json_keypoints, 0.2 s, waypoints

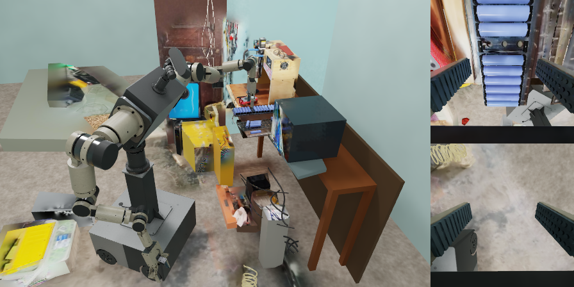R 403 -440 -237, 30 -2 -95, -2 -100 2, 76. L 469 735 99, 0 0 -100, 51 -86 0, 76. Base. Head 52 58. Camera 945 -1168 1127, -30 77 -57, 93 36 0
{"right": {"points": [366.8, -437.4, -123.0, 404.0, -392.4, -238.2, 401.8, -488.0, -236.5]}, "left": {"points": [468.7, 735.3, 218.6, 493.4, 694.2, 98.7, 444.6, 776.4, 98.5]}, "base": [0.0, 0.0, 0.000], "head": [0.911, 1.013]}

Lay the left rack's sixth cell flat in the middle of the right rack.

{"left": {"points": [468.3, 735.6, 211.1, 492.9, 694.3, 91.2, 444.1, 776.5, 91.0]}, "base": [0.0, 0.1, 0.000]}
